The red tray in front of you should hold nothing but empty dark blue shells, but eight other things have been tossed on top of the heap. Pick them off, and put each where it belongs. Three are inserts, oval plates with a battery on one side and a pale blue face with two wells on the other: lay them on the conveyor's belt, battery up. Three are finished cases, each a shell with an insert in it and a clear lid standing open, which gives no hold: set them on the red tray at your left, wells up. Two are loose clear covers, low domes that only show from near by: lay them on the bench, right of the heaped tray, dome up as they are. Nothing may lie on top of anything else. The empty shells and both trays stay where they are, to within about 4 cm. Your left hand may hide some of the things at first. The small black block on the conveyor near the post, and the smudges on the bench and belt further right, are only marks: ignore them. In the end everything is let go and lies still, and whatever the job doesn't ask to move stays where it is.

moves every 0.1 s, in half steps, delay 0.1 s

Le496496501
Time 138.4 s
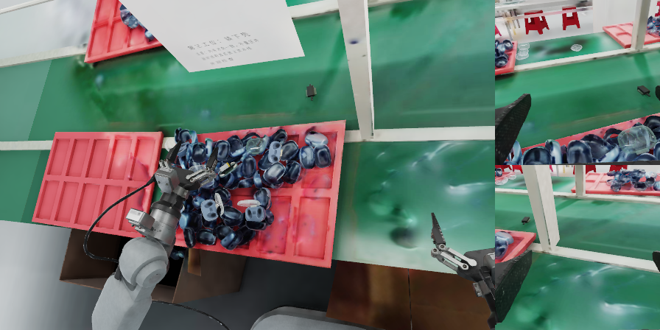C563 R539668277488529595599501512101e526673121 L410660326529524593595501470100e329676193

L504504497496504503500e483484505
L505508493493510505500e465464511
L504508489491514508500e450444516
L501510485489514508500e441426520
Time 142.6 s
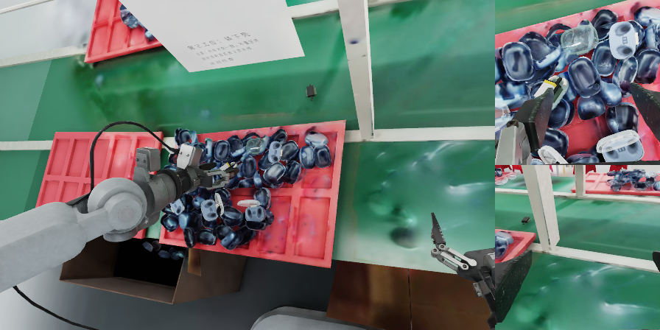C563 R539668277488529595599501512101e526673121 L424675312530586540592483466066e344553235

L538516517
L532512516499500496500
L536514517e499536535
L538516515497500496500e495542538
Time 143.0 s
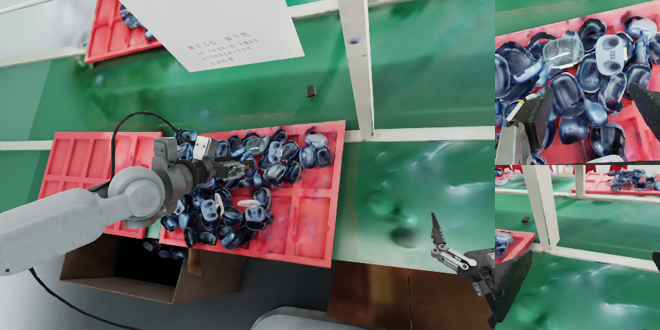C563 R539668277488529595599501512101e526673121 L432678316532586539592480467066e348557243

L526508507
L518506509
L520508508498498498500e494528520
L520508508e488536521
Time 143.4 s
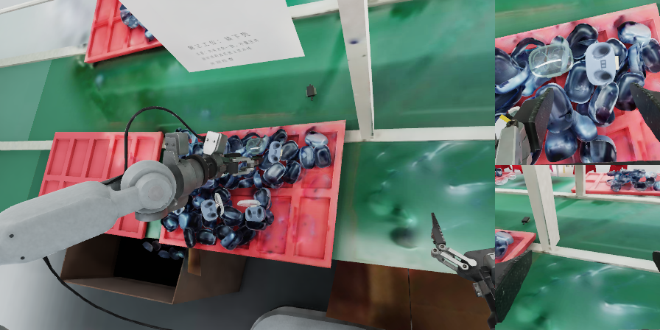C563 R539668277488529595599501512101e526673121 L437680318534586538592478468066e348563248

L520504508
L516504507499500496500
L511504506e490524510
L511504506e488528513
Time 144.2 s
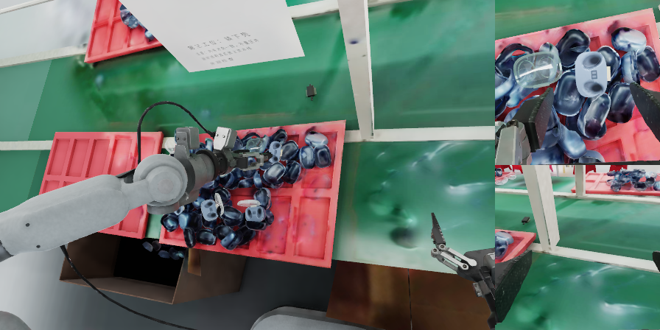C563 R539668277488529595599501512101e526673121 L442683320535586537592476469066e347571253

Le490514502
hold
hold
hold
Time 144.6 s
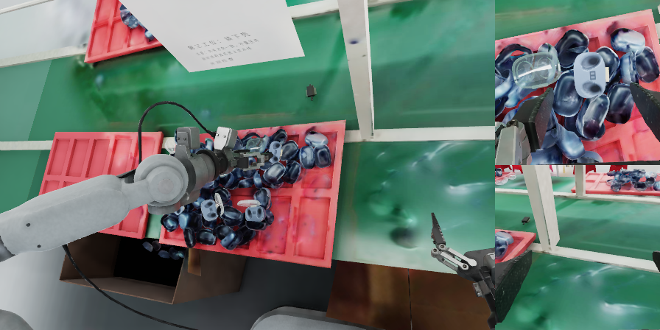C563 R539668277488529595599501512101e526673121 L442682320535586537592476469066e346573254

hold
L503508504499502496487
L505516507499504494487
L511532514496502491490
L516542519496502489500e492552522
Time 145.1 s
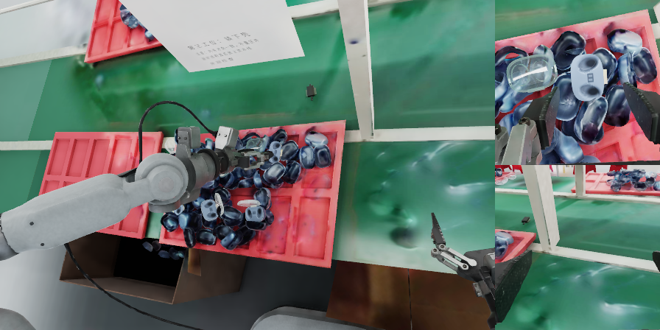C563 R539668277488529595599501512101e526673121 L444684321539585536590472467055e345575255

L514546522498502492500e499552525
L520542517
L517532513
L516522509
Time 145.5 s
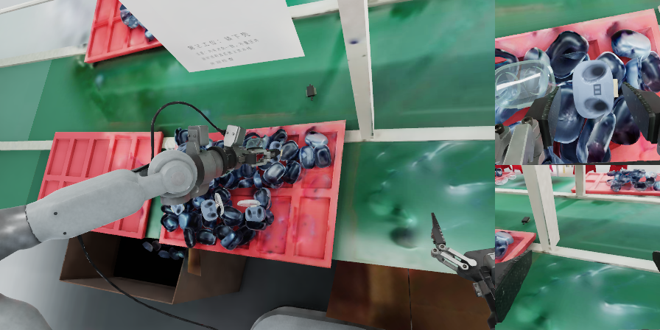C563 R539668277488529595599501512101e526673121 L446693325543583535589468467053e346583259

L510512508
L509508504e497520507
L506504501500500500472e494518503
L502502500498500498472
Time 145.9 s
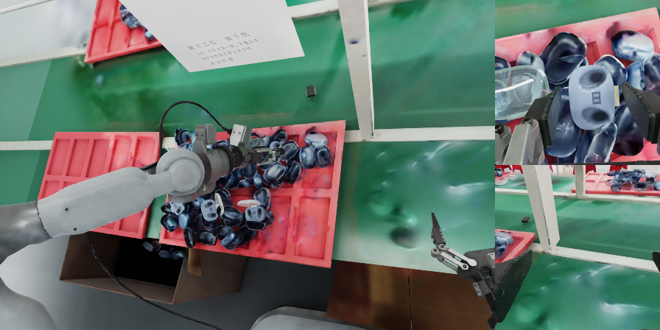C563 R539668277488529595599501512101e526673121 L448695326543583535589468466049e347585261

L500498502500500498481
L500498502500500500489
L502500500500500500489
L502498500500500500489
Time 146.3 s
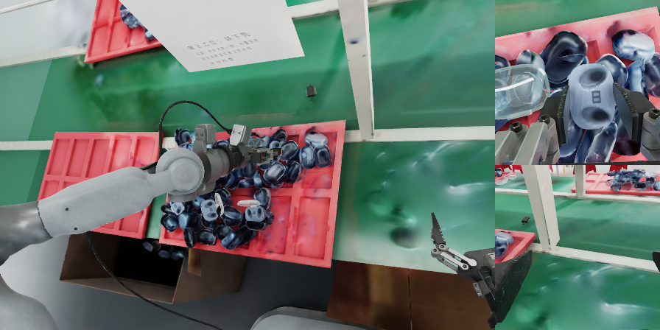C563 R539668277488529595599501512101e526673121 L448696326543584534589468467037e347586261

L500492502
L498488502
L494470503
L489456504
L491444506
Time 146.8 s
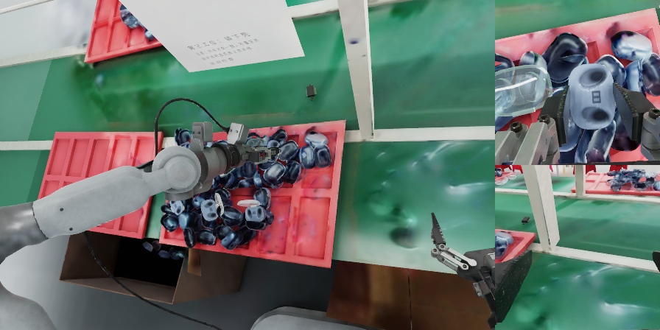C563 R539668277488529595599501512101e526673121 L447692326543584534589468467037e345585260

L494444501e475490478
L498454500e478498484
L502468498
L502484498
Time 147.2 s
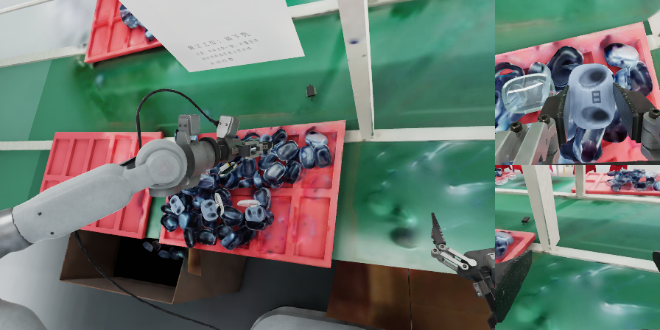C563 R539668277488529595599501512101e526673121 L446683326543584534589468467037e342583256

L502494500
hold
hold
R494500501499498504500 L502496498504500497490
R488500502497496507500 L504494497507502495490
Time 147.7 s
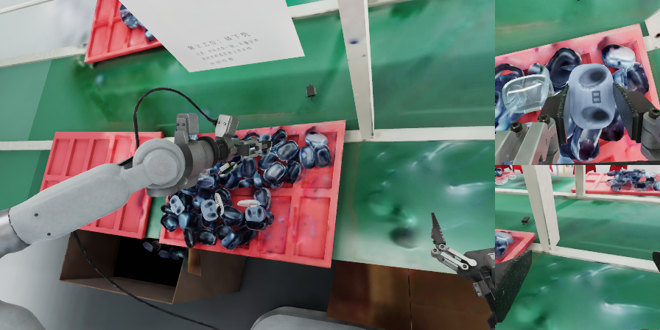C563 R539668277487529595599502513101e527673121 L446682326543583535589468466037e341582256

R477498507494490513500e547472503 L506492491512506489490
R467498510492486520500e566464505 L509490486518510486490
R462506512487484525500 L510492478521512484490
R456508513483482530500 L511490475523512481490
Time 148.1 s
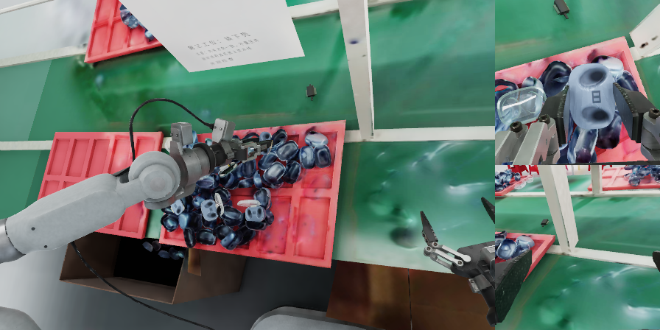C563 R533667278476531592597515520101e535669123 L447678326552574542584466458037e335585252

R454500515487480529500e567470530 L511492473525514481490
R454498515487480529500e572456527 L513492473525514481490
R458510512483480530481 L511496471523512481490
R456506515486482531481 L513494473525514481490
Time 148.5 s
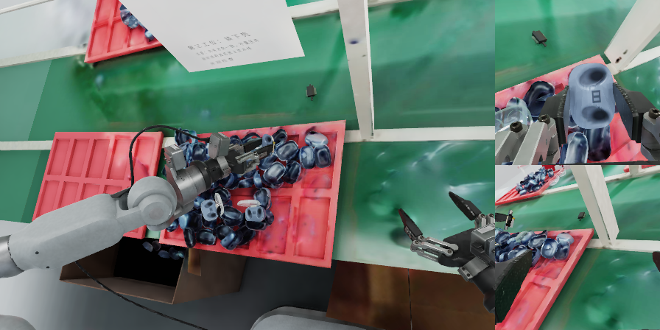C563 R522666280455532583587539531098e547664129 L450674322566556550574465442037e328592247

R456502517487482529486e562458537 L511496473525514481490
R454506515485480529500e565448540 L509498476525512481490
R456508513483480530500 L511498475525512481490
R456506515485482529500 L511498475525514481490
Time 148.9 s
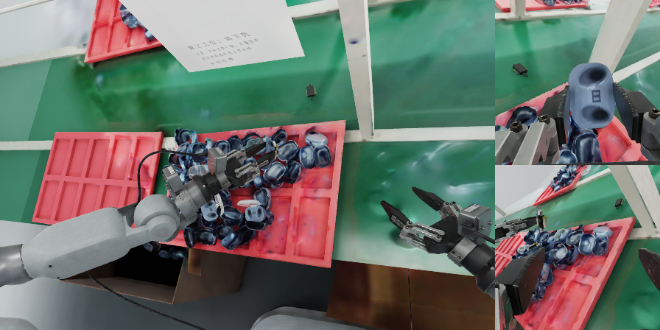C563 R511666283437527572570561538082e559656138 L454670317578535552562469428037e324598245

R456502515485482529500e556446556 L510498478525514481490
R454504515485480529500e563428563 L508498480525512483490
R456510515485480527500 L512498477526516487490
R456510515485480529500 L517494472527518491490
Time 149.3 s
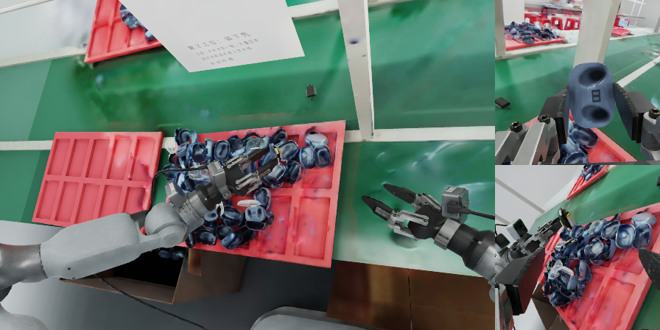C563 R500665285422518560548579539082e569648149 L456667312587512548549477416037e324605247

R454504515485480529500e520496571 L517492474527518495490e498540502
R454500517486482531500e510512569 L522490469528520497490e495542497
R456504515485482529500 L518480476528520497490
R454502517486480531500 L519478474530520498490
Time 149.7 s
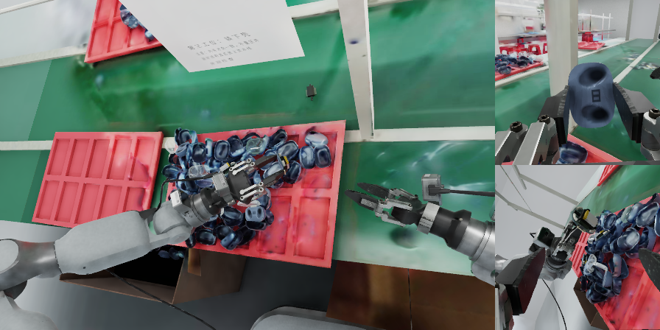C563 R490665287412504546523591535082e572648163 L460665305593500536535494407037e325612248

R458500516487482527500e512486581 L522480475529520500490
R464506515490486520500 L520486476522516500490e500526498
R472506512491488516500 L515488483518512498490e495532493
R485502507494492511500e506484540 L505492493508506498490
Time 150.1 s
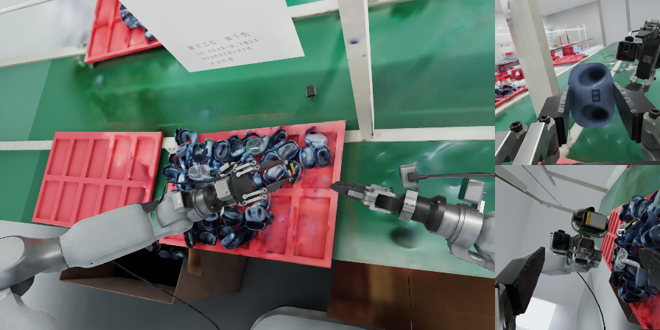C563 R482664289407490536500596529082e573649177 L464661299597494522523512403037e326614250

R489504506497494507500 L504494497508506500490
R487502507496494509500 L507492493510506500490
R485500505496494509500 L509492492510506500490e500514498
R487502505495494507500 L510492490508508498490e499518496
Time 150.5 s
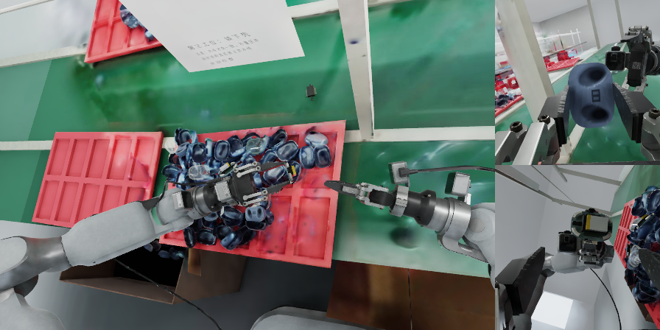C563 R479664290406484531492596526082e573648183 L465660298598493517518519403037e326616249

R489500504496496509500 L505494493508506498490
R487502505496496509500 L503496495508504500490
R487502505495494507500e498492531 L507494493506504499490
R493500504e500490522 L505494495
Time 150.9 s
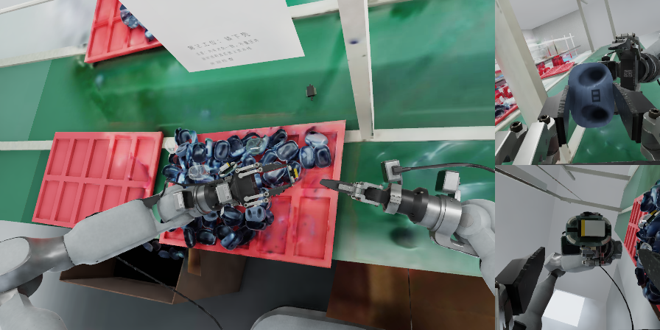C563 R476664291407479529485596522082e573648188 L466659296599492513515524404037e326618249

L504498497
hold
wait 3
R493498504500500502500
R483494509
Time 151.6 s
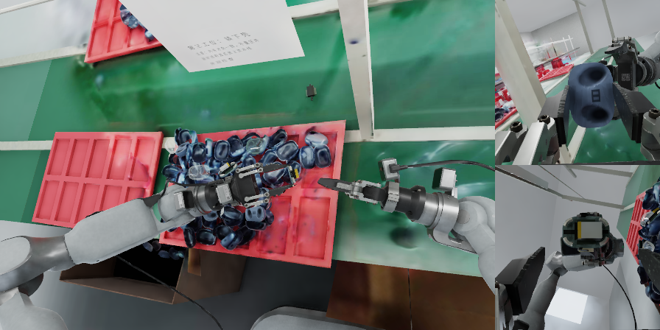C563 R475663291406478528484596522082e573647190 L467658296599491512514524404037e326618250

R468490514501502504500
R462486516e497494525
R461488510501502504500e499488527
R469492508
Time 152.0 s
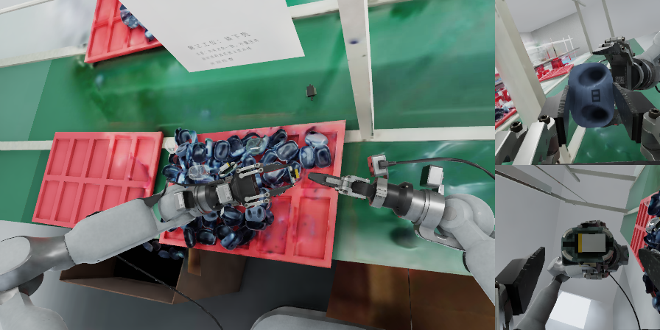C563 R470661295408476530482596522082e572647194 L467658296599491512514524404037e326618250

R472496503
R478492504
R482492503
R482494503e502484518
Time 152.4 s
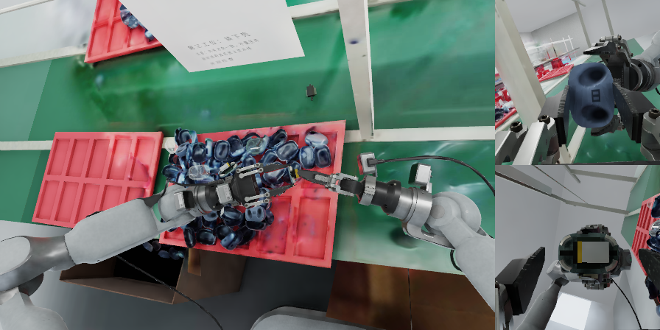C563 R465661296408476530482596522082e571647196 L467658296599491512514524404037e326618250

R484494503e502480520
R484496499
R486496501
R490498500500498500461
